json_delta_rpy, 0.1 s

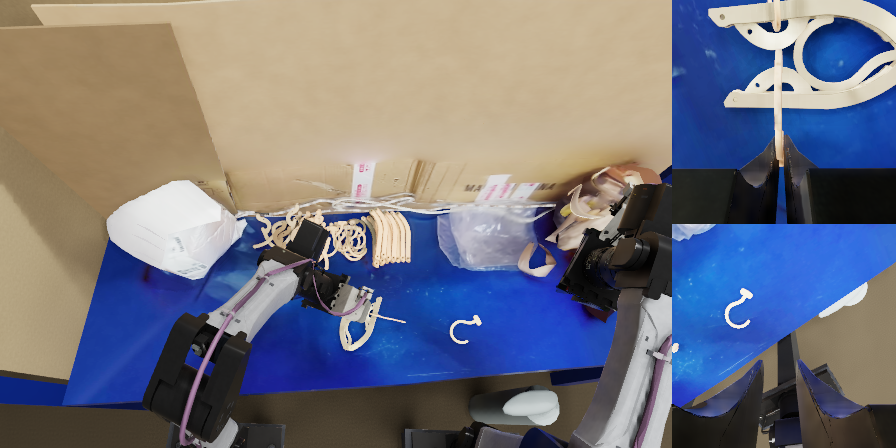R 257 -344 270, 31 -21 -93, -50 -86 3, 22. L 286 27 34, -11 -63 -77, -92 35 -16, 2. Camera 55 35 921, 42 0 -91, 3 -100 1

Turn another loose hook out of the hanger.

{"right": {"position": {"x": 0.3, "y": 0.0, "z": 0.3}, "rotation": {"roll": 0.0, "pitch": -0.1, "yaw": -0.1}, "grip": 0.26}, "left": {"position": {"x": -3.7, "y": 1.6, "z": -5.6}, "rotation": {"roll": 0.2, "pitch": 0.7, "yaw": 0.1}, "grip": 0.00}}
